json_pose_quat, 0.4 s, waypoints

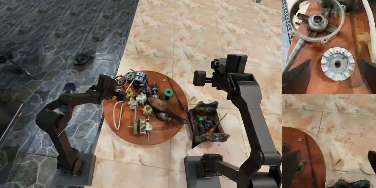R 352 -311 292, 77 1 -63, 0 -100 -2, 85. L 430 153 38, 62 -29 -73, -42 -91 0, 60. Camera -100 -8 823, 55 1 -84, 2 -100 0
{"right": {"position": [0.352, -0.311, 0.292], "rotation": [0.007, -0.904, 0.005, -0.428], "gripper": 0.085}, "left": {"position": [0.430, 0.153, 0.038], "rotation": [0.081, 0.908, -0.200, 0.359], "gripper": 0.060}}

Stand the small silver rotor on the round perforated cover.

{"right": {"gripper": 0.086}, "left": {"position": [0.437, 0.148, 0.020], "rotation": [0.081, 0.908, -0.200, 0.358], "gripper": 0.062}}
